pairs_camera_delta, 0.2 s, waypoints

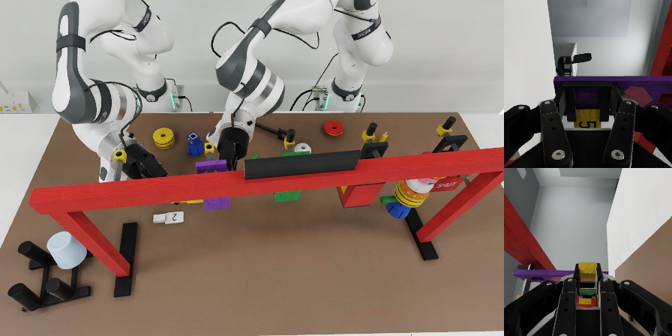R -167 60 681, 76 54 -37, -4 60 80, 22. L -65 51 690, -14 80 -58, 2 -58 -81, 52. Camera 876, 2 -58 -81

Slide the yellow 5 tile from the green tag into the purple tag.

R: position x=+20 y=-2 z=+2 rotation rx=+0.4 ry=+0.3 rz=-0.8 grip=-22 | L: position x=-1 y=+0 z=+1 rotation rx=-0.2 ry=+0.2 rz=+0.0 grip=-41
